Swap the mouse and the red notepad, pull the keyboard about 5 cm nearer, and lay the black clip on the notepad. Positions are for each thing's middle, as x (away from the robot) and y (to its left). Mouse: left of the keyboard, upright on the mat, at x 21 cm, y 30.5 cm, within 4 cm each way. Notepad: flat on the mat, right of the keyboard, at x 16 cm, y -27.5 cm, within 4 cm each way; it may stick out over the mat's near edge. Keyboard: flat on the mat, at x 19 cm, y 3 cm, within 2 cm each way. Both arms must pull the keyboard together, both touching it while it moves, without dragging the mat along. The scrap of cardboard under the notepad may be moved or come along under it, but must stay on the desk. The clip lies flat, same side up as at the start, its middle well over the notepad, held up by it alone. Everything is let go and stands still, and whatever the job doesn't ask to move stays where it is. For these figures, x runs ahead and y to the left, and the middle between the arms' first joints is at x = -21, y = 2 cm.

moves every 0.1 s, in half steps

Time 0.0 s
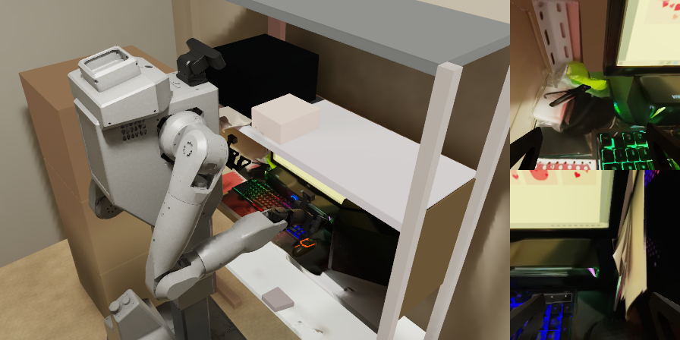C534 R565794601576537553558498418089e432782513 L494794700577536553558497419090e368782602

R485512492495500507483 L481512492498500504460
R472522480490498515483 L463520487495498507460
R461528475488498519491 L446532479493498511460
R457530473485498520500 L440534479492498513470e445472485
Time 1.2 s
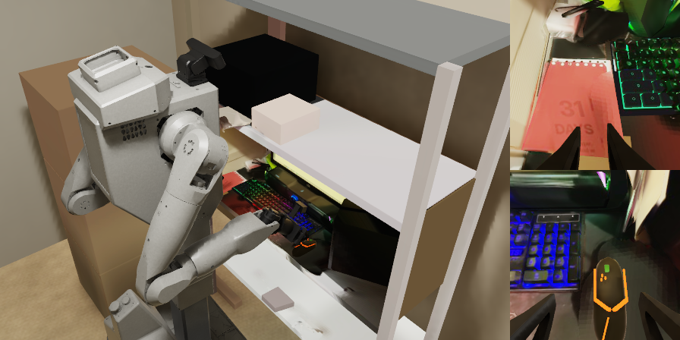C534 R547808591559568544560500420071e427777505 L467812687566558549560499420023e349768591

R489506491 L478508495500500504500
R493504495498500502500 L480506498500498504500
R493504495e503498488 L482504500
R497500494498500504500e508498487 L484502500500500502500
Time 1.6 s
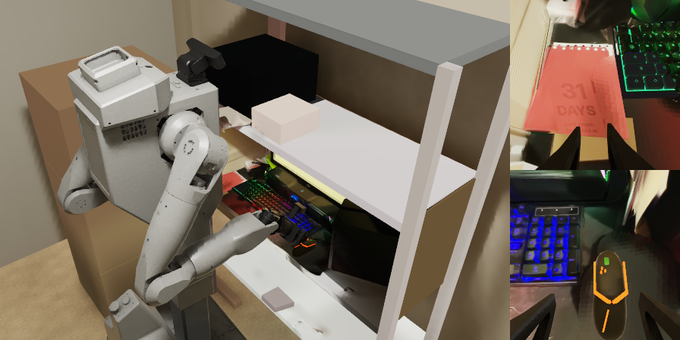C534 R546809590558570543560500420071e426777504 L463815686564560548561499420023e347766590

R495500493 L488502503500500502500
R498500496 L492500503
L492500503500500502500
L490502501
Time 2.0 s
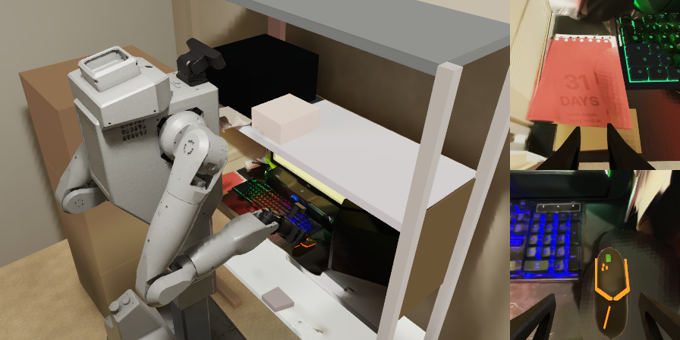C534 R546809590557570543560500420071e427776503 L461816685563562547561499421023e346765589

R498498496 L492500501
R498498496 L496496503
Re505498493 L499494506
Re505500493 L503494508
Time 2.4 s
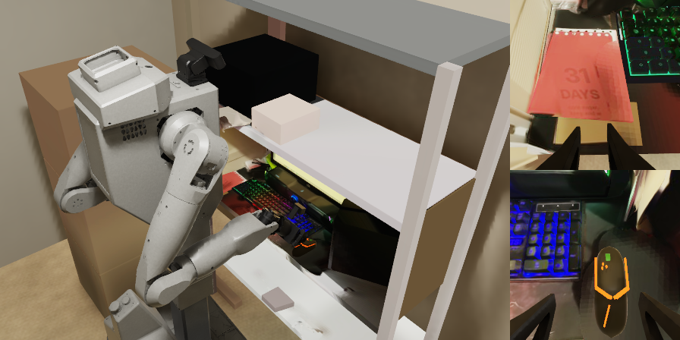C534 R545809590557570543560500420071e427776502 L460817684562563547561499421023e345764588

L503492508
L503492508
L501494506
L502496502
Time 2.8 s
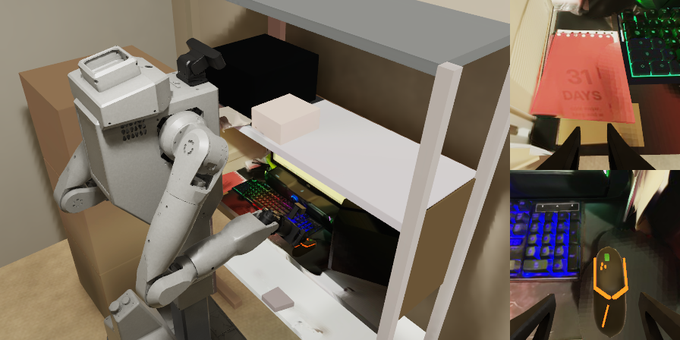C534 R546809589557570543560500420071e427776502 L460816685562562547561500421023e345764589

hold
hold
hold
R513518495500500500487 L505516507498500500477
R523534493500502500487 L511530511498500500477
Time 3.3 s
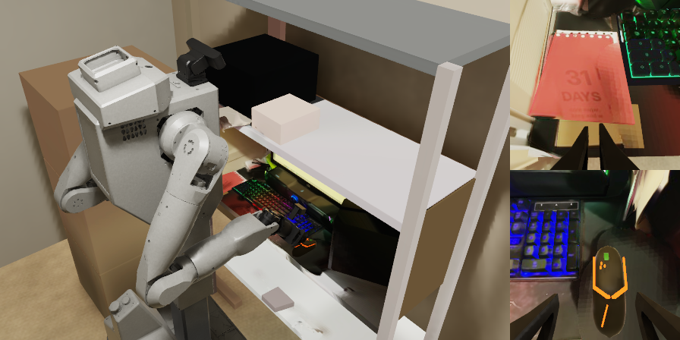C534 R546811589557571542560500420061e428776502 L461818685563562547561499421005e345765589

R525544493498502500493 L512532516500498502491
R522538499 L511524511
R516526500 L507516505
R510524503e519504492 L502514502
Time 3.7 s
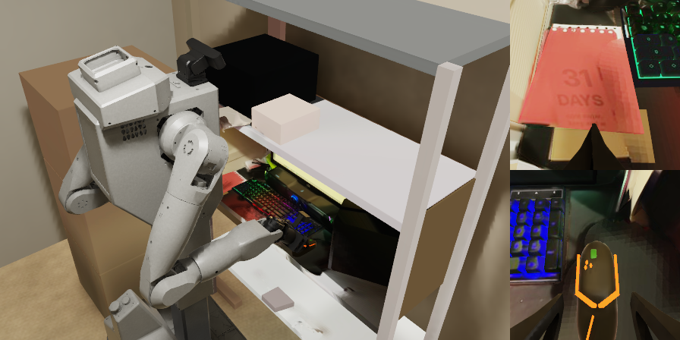C534 R550817587557571541559499419057e430777502 L462821687562562547561499421000e348767591

R507522505e517502490 L498514502
R508520503 L500512502
R506516503 L500510500
R504512502 L500506500
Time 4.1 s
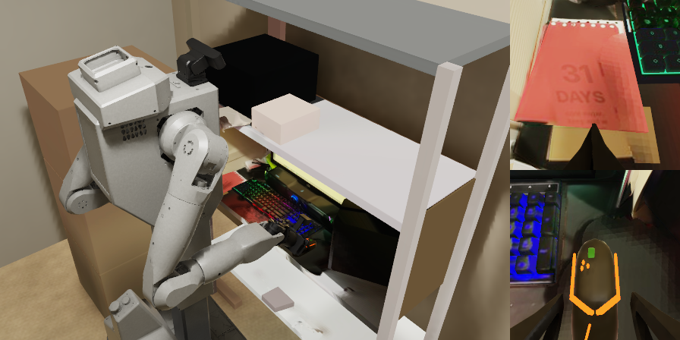C534 R551821588557571541559499420057e432778501 L462824687562563547561499421000e348768591

R503514504 L500508500
R503514504 L498512500
R503512504 L498512500
R504508502e511500493 L500508500
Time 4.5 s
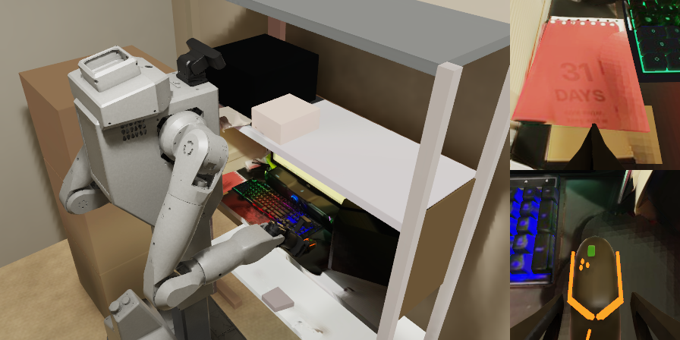C534 R551824588557571541559499419057e433778501 L462825687563562547561499421000e348768591

R502504502e511500491 L500506500
L498506500
L498506500
L498506500
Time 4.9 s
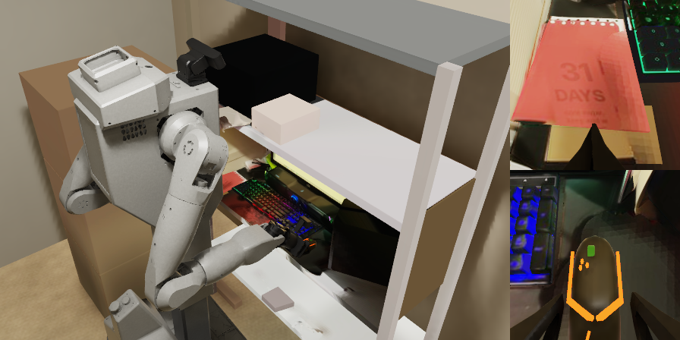C534 R551824588557571541559499420057e434778500 L462825687563562547561499421000e348768591

L498506500
L498506500
L498504500
L498504500
R500500500500500500494 L499510494500500500504
R500500500500500500494 L497516490
R500500500500500500488 L505516474498506502500
R500500500500500500488 L515516460496510502500
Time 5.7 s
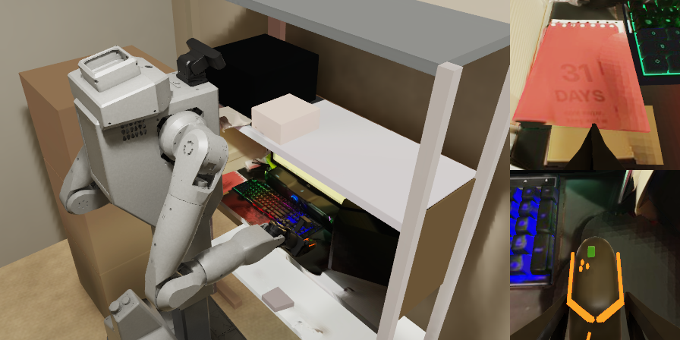C534 R551824588557571541559499420044e434778500 L463825687563560550561502421000e348768591

R500500500500500500488 L525514447496516502500
R500500500500500500488e509498489 L530514433494518501500
R500500500500500500494e512498487 L526514435492518501500
R500500500500498500494 L524516436492518501500
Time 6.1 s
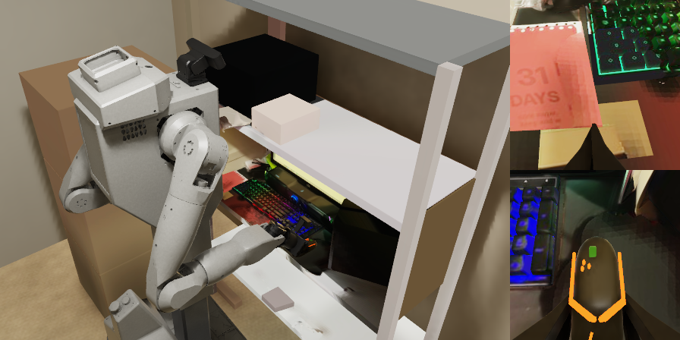C534 R551824588557571541559499419040e435778499 L469825679567559544554502416000e347767592

R498480498500500500494 L522516438494518503500
R496462498500500502504 L522514438494518503500
R496446498 L524514436494518503500
R496440498 L524514436494518503500
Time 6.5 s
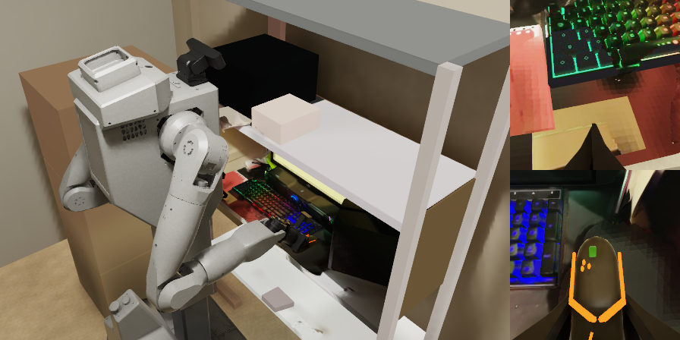C534 R551817588556572541560499420040e436778498 L475825669572560536544502410000e345767595

R496456500e507492479 L524514438494518503500
R494470499e511492477 L523514442494518503500
R498486496 L516514454494514503500
R498494498 L508514465496510503500
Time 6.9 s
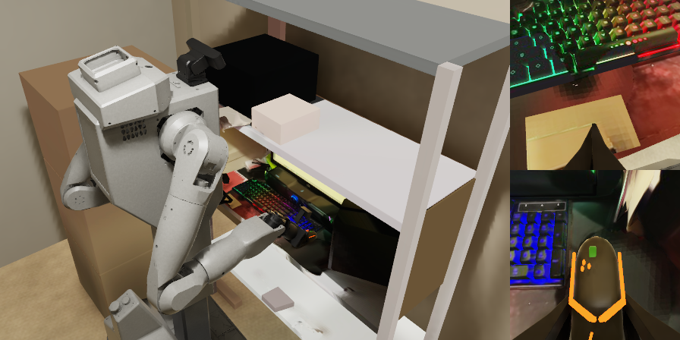C534 R550812588556572542560500420040e436777496 L480825661575560529536501407000e345768597

L501514478496506503500
L498514482496504503500e493498511
L496494485496502503500e489496511
L498476486494502503500
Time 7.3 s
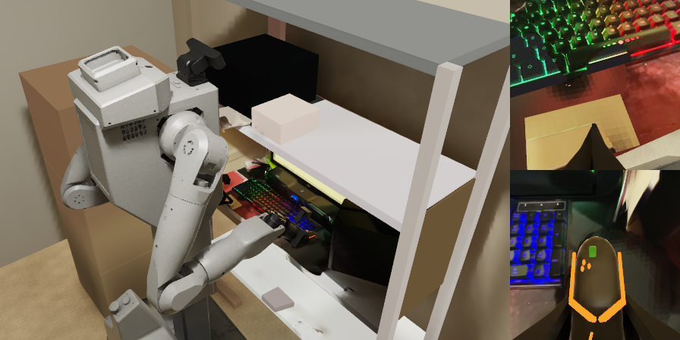C534 R550812588556572541559500420040e437777495 L480825659574562528534501406000e344768599

Re517494478 L501458492
Re519494474 L506446501
L509446505
R502498498 L507462505
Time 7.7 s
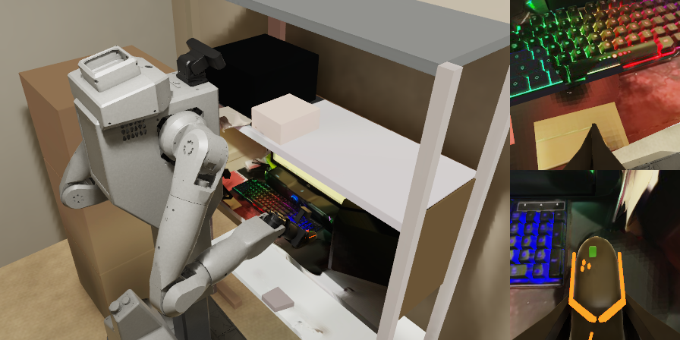C534 R551812587556572541560499420040e439776492 L480817659573563527534500406000e343767599

L507468505
Re516494482 L507472505e494500517
Re521494476 L505470505e492500519
L505472509
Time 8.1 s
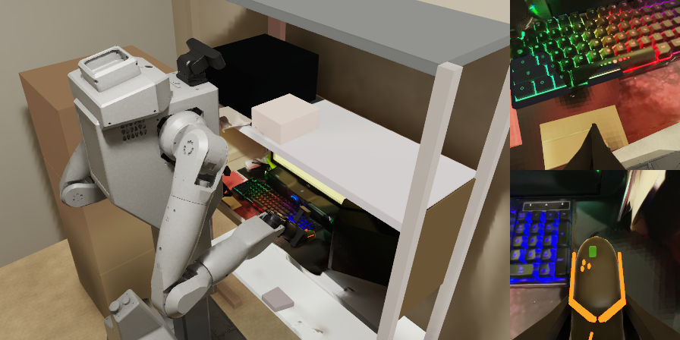C534 R549812588555572542560501420040e440776491 L480815660573564526534499406000e342767601

R507498495 L507474505
L506480503
Re519494478 L508478503
Re523492475 L505478505
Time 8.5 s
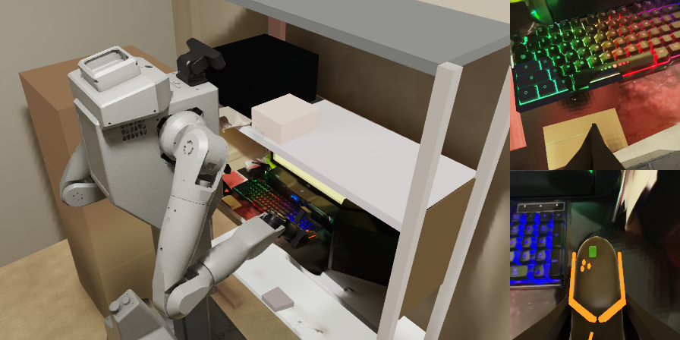C534 R550812588556572541559500419040e442775489 L481812660573564526534499406000e342767602

L505480505
L506484503
L504488498
L504488498
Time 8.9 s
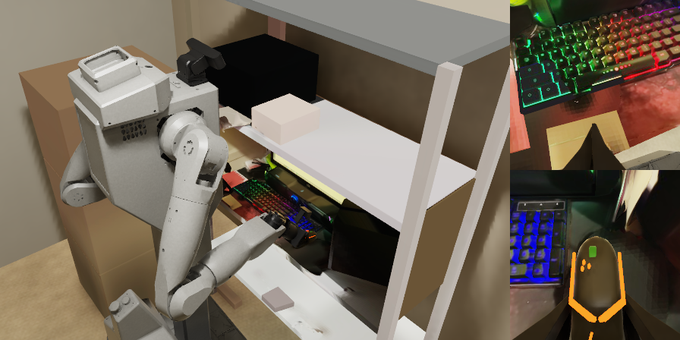C534 R551812587556572541560499420040e444775487 L481811661573563526534500406000e342768602

L504488500
L504488500
L504492500
L502496500
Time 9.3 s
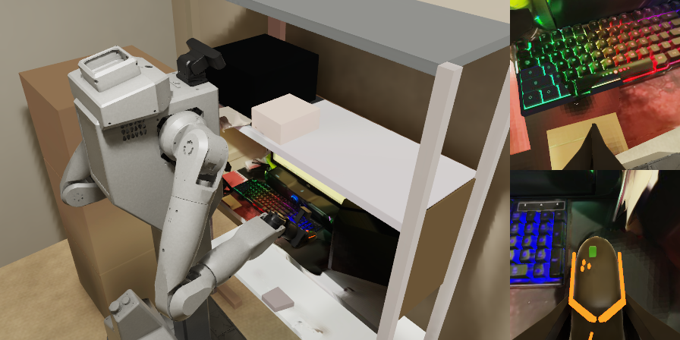C534 R550812587556572541559500420040e444775487 L481810661573563526534499406000e342768602

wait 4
L502500502502502500500e500500502
L505500505e503504504
L511502511506506501500e511510507
L516504518508510503500e519516512
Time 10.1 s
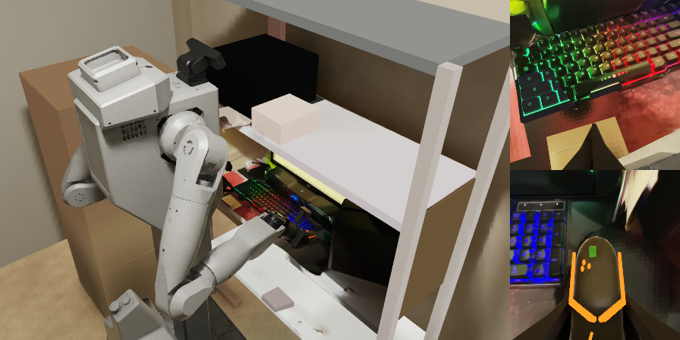C534 R550812587556572541559500420040e444775487 L483810661574562525532500405000e343768602

L519506526509510505500e526522515
L524506531511510505500e532526518
L528508536513512508500e538530521
L529510540513512510500e543532523
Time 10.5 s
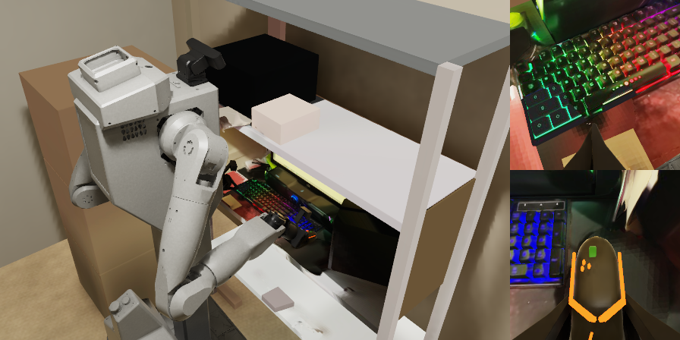C534 R550812587556572541559500420040e444775487 L487812667573564523522510403000e350774607

L531508546513512512500e549534528
L530508550513512512500e553534531
L529506558512512514500e557534531
L527508562512510516500e560534534
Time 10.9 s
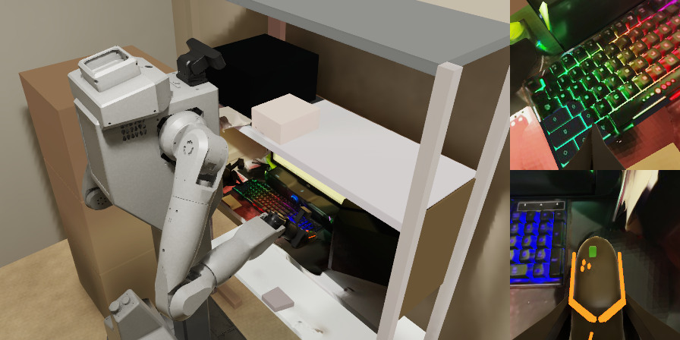C534 R550812587556572541559500420040e444775487 L492814677569569522511520403000e360780613

L528504566510508515500e564532536
L527502564508506517500e566530536
L524500569508504517500e566528538
L522498569508502517500e566524538
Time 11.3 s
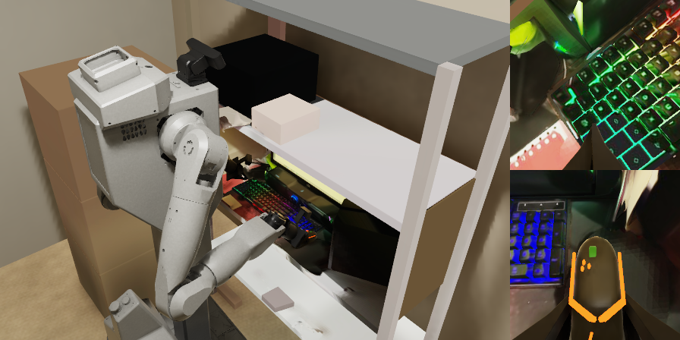C534 R550812587556572541559500420040e444775487 L496815690561576522503526403000e372786620

L518496569506500517500e566522538
L516492566504498517500e566518536
L514490564502496516500e566516536
L515486562502494514500e564512536
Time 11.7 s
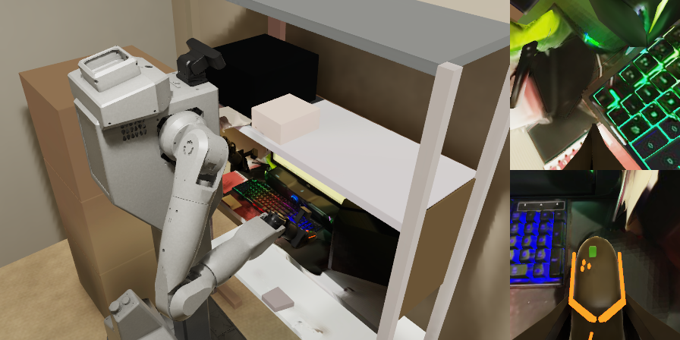C534 R550812587556572541559500420040e444775487 L498814703550583525500528404000e384789627

L513484558501494512500e558510533
L510486552499494512500e555506531
L509486545499492510500e549504528
L507484539499492508500e543502525
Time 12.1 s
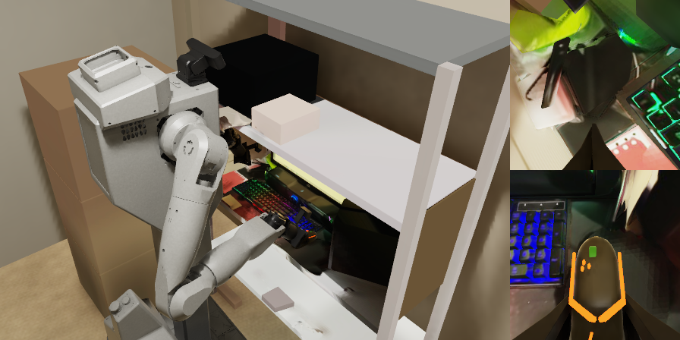C534 R550812587556572541559500420040e444775487 L500811713542587526502528404000e394791633

L506486531499494508500e538502521
L505490527499494506500e530500516
L506494519e523500513
L503496510498498502500e513500508
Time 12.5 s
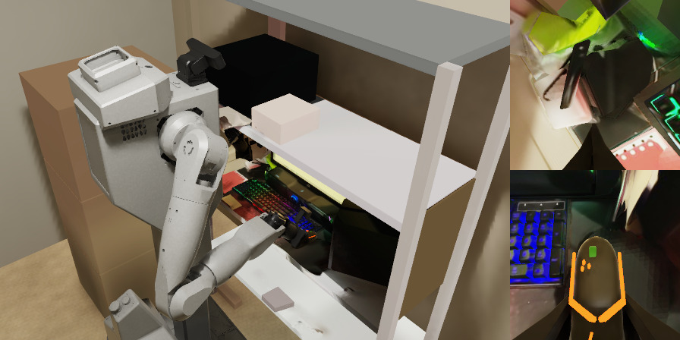C534 R550812587556572541559500420040e444775487 L501809717539588527504527404000e399791636

L500500504e508500503
hold
hold
hold
hold
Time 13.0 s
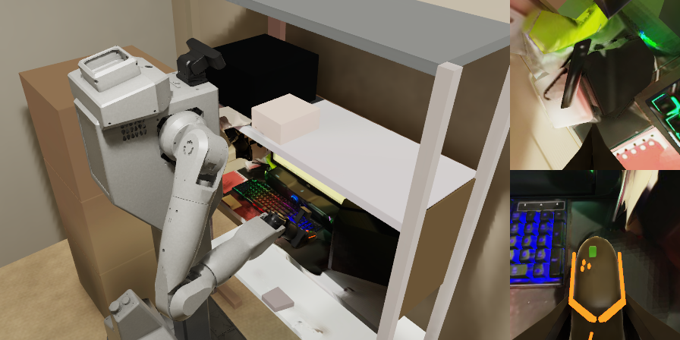C534 R550812587556572541559500420040e444775487 L501809718538589526504527404000e400791636

hold
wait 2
L505502507498492498534
L510506513495482493534
L518508520491476489524e586502438
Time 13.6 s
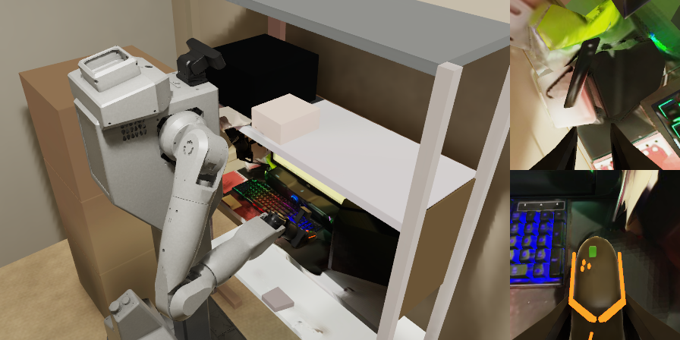C534 R550812587556572541559500420040e444775487 L501810719538589527511525404029e402791635

L524508519490474487505e606496426
L534512520487476490500e609492449
L542516521482480496500e603488478
L544512519486494502500
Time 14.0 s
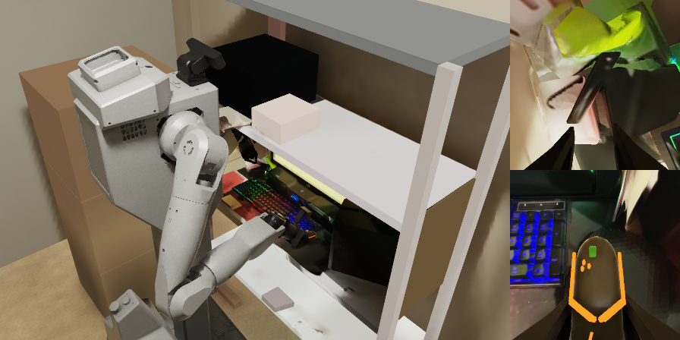C534 R550812587556572541559500420040e444775487 L504814724537589526527516405033e421790626

L534508520491504507500
L517508526495504509500e543490525
L505506523497500508500e546490504
L513506508497502506500
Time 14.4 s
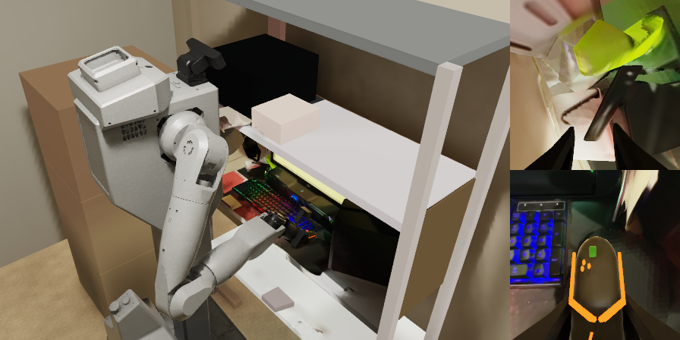C534 R550812587556572541559500420040e444775487 L509815729532593521525513404033e430788632

L525506491495510505500
L509510507497508510500e525492513
L502508520499506510500e529492514
L506500513
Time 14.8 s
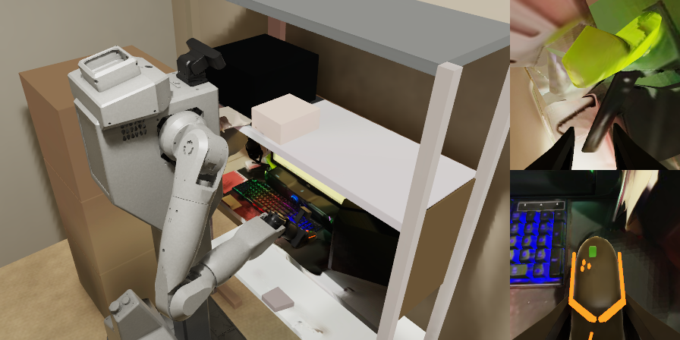C534 R550812587556572541559500420040e444775487 L510817730527595517520512403033e434787634

L517500496498506502500
L508506501497506506500
L502506504500504504500e514496502
L495502507e513496495
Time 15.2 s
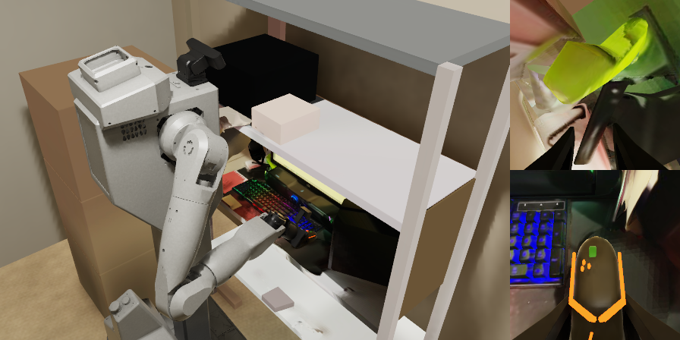C534 R550812587556572541559500420040e444775487 L512818729525596514516511402033e435787635

L500496504
L506498497
hold
hold
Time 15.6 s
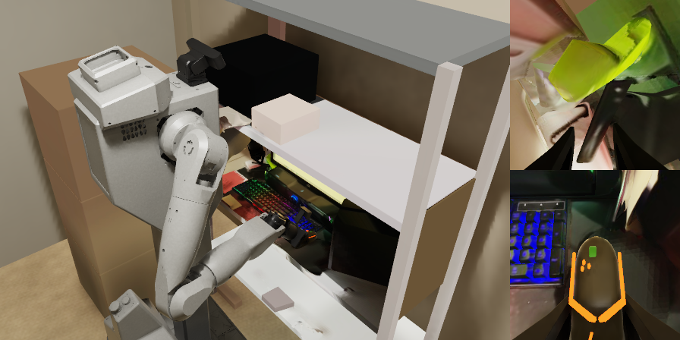C534 R550812587556572541559500420040e444775487 L512818729525596515516511402033e436786634

hold
L496500500500504504500
L491502495499508506500
L492506497500506504500
L490512503500502504500
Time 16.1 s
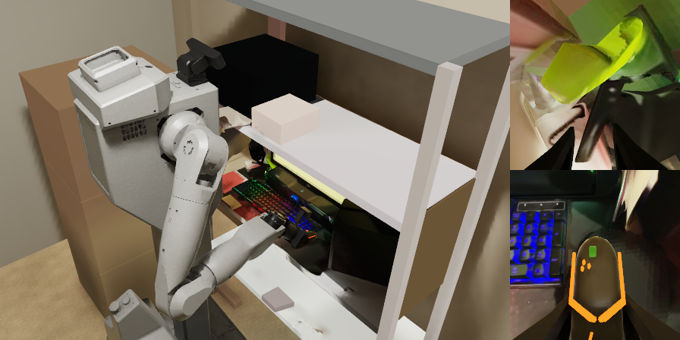C534 R550812587556572541559500420040e444775487 L512818728524596514512511401033e436786635

L494514499
L496518500e507498489
L496518500e510498487
L498518498
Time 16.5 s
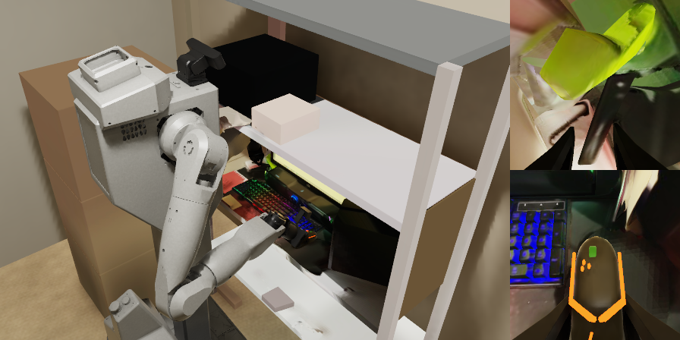C534 R550812587556572541559500420040e444775487 L510821729523596514512511401033e436786635

L503514494
L500514496
L500510496
L500506496
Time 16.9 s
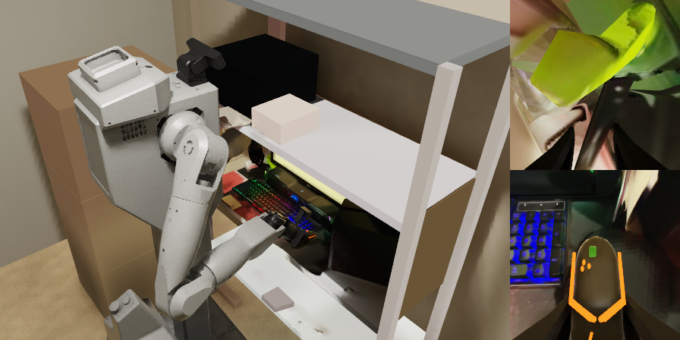C534 R550812587556572541559500420040e444775487 L511822729523596514512512401033e437786634

L500504496
L500504496
L500502498
hold
L500502498500500500495
L500502498500500500495
L500502498500500500491
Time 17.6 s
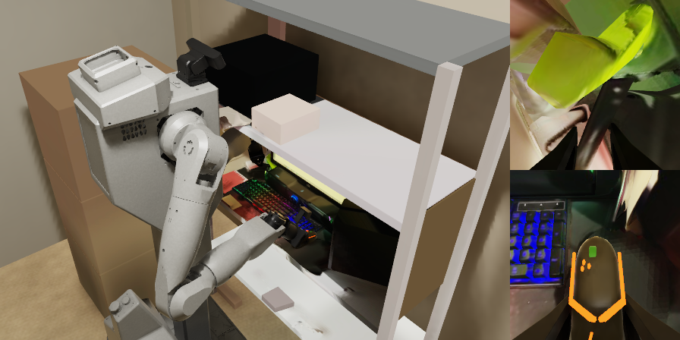C534 R550812587556572541559500420040e444775487 L511822729523596514512511401028e437786634

L498500500500500500491
L498500502500500500491
L498500502502500500491
L498500504502500500491
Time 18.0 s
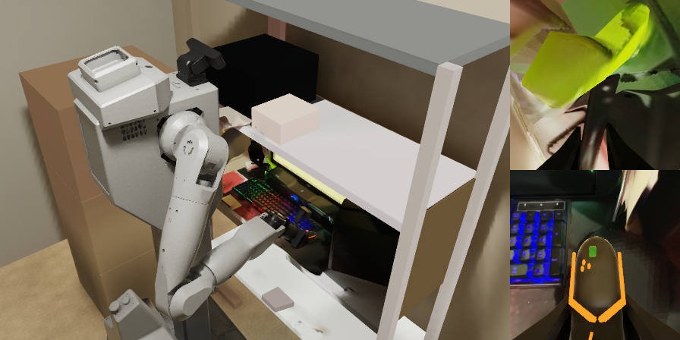C534 R550812587556572541559500420040e444775487 L511822728523596513511511401022e437786634

L500500504502500500491
L500500504500500500491
L500500504500500500495
L500500502502500500495
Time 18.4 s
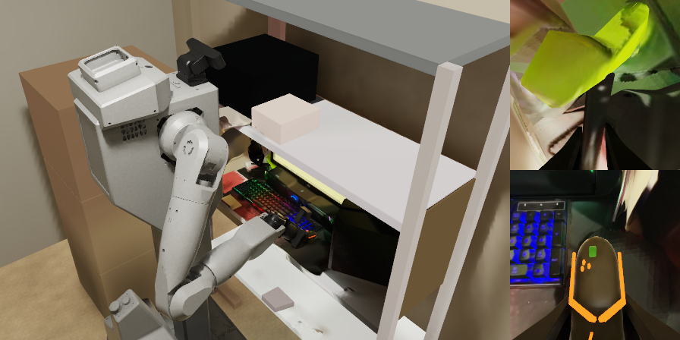C534 R550812587556572541559500420040e444775487 L511822728523596513511511401020e436786633

L500500502500500500495
L500500502500500500505
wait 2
L500496500
L498490500
L494484497502492496500
L489478495503486494500
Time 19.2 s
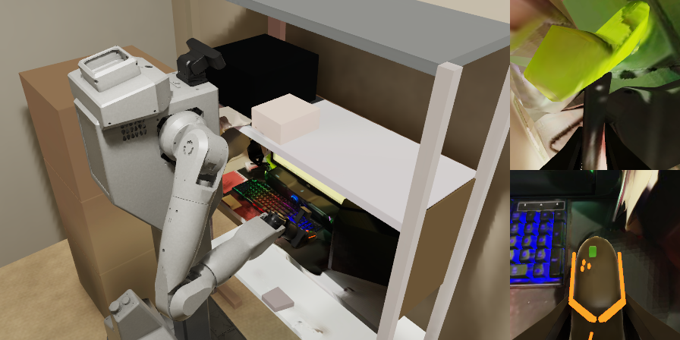C534 R550812587556572541559500420040e444775487 L510821728524596514515511402019e436787632

L481468488505486491500
L474462479505490489500
L458472467507500491500
L443488455509510495500
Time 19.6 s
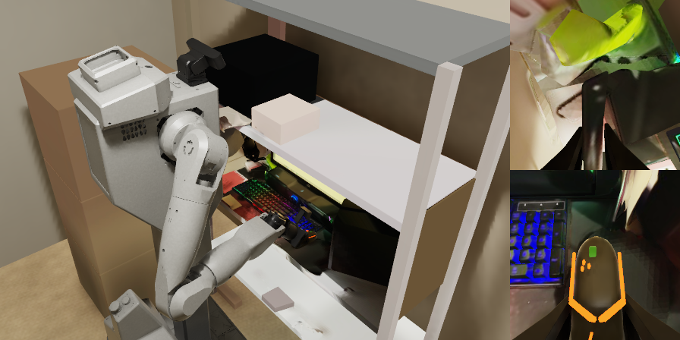C534 R550812587556572541559500420040e444775487 L504814725530593521519516403018e431788625

L451502460506510501500
L451506458505518505500e420514482
L453500452507528505500e402514492
L457494471507522505500
